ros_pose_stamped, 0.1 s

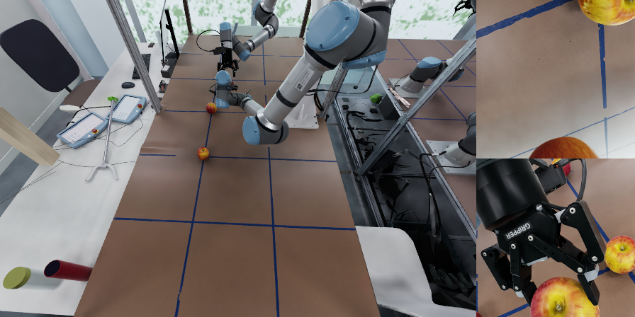R 477 -122 205, -8 61 -79, 89 -31 -33, 88. L 477 -82 168, -1 -73 -68, 92 -27 27, 75. Camera 370 1104 1006, 2 -57 -82, -100 -3 0
right_pose: {position: {x: 0.4771, y: -0.1216, z: 0.2047}, orientation: {x: -0.798, y: -0.508, z: -0.137, w: 0.293}}
right_gripper: {position: 0.0876}
left_pose: {position: {x: 0.4770, y: -0.0821, z: 0.1684}, orientation: {x: 0.765, y: 0.506, z: -0.226, w: 0.327}}
left_gripper: {position: 0.0752}

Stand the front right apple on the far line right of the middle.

right_pose: {position: {x: 0.4728, y: -0.0948, z: 0.1691}, orientation: {x: -0.798, y: -0.508, z: -0.138, w: 0.293}}
left_pose: {position: {x: 0.4770, y: -0.0821, z: 0.1684}, orientation: {x: 0.765, y: 0.506, z: -0.226, w: 0.328}}
left_gripper: {position: 0.0349}
